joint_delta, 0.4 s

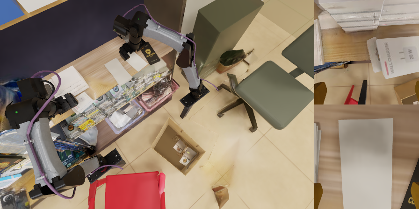R joints 32 116 129 -85 6 25, 375 -144 757, 31 7 -95, 11 -99 -4, 93. L joints -17 78 98 -84 -7 -13, 272 300 815, 44 0 -90, -3 -100 -2, 93. Camera -163 96 1425, 28 -22 -93, -61 -79 0

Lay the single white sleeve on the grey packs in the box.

R505529491478494501500
